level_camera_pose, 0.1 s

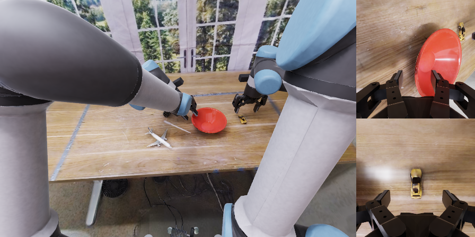R 321 557 583, 0 100 0, 100 0 8, 85. L 53 553 553, 61 79 -11, 77 -62 -14, 47. Camera 623, -1 72 69, 100 1 0
R580639396500600500600500508085 L513638388561579489577438486047

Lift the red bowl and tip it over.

L516642388561579489577438486036
